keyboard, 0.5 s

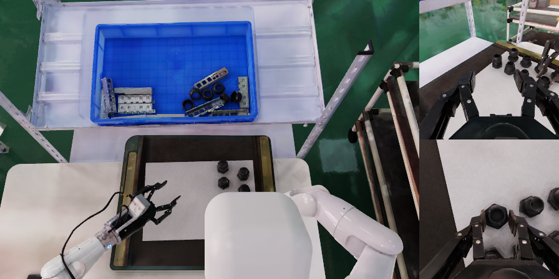R 63 1354 318, -52 85 11, 22 1 98, 34. L -122 1220 366, 68 30 67, 69 5 -72, 61. Camera 1441, 0 91 41, 100 0 0

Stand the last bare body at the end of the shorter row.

R> a1 f1 s1 z22 L> z2
